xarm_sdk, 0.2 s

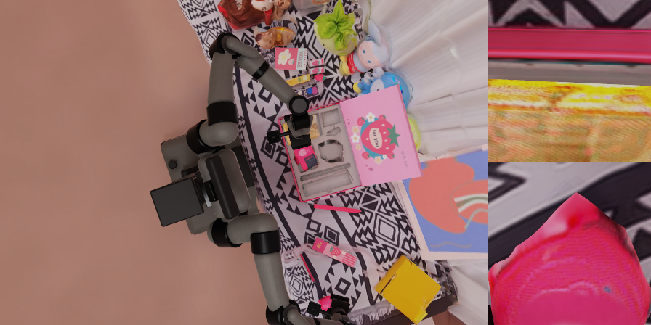R 255 -579 57, -1 2 -100, 57 82 1, 76. L 333 78 92, -2 1 -100, 7 100 1, 77. Base. Camera 123 79 2000, 0 -2 -100, 94 -33 1
right.set_servo_cartesian([255.3, -579.2, 56.8, 179.5, -0.9, 145.5])
right.set_gripper_position(714)
left.set_servo_cartesian([332.8, 78.5, 92.4, 179.7, -1.1, 175.7])
left.set_gripper_position(726)
base.move(0.0, 0.0, 0.0)

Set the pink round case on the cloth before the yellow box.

right.set_servo_cartesian([252.7, -580.7, 56.6, 180.0, -1.0, 145.4])
right.set_gripper_position(578)
left.set_servo_cartesian([334.2, 78.3, 92.2, 179.9, -0.9, 175.9])
left.set_gripper_position(596)
